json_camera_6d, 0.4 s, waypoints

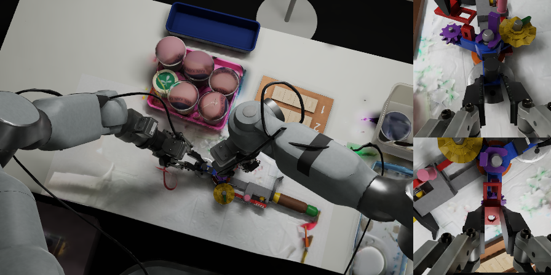R 79 61 1255, -2 24 97, -60 -78 18, 18. L -14 73 1291, 69 43 58, -39 90 -20, 17. Camera 1317, 0 -22 -97
{"right": {"position": [0.079, 0.061, 1.255], "rotation": [-0.799, 0.580, -0.160, -0.602, -0.778, 0.183], "gripper": 0.018}, "left": {"position": [-0.014, 0.073, 1.291], "rotation": [0.607, 0.081, -0.791, -0.386, 0.900, -0.204], "gripper": 0.017}}

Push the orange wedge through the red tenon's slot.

{"right": {"position": [0.077, 0.061, 1.257], "rotation": [-0.797, 0.581, -0.166, -0.604, -0.778, 0.173], "gripper": 0.000}, "left": {"position": [-0.013, 0.072, 1.290], "rotation": [0.606, 0.079, -0.792, -0.384, 0.901, -0.204], "gripper": 0.000}}
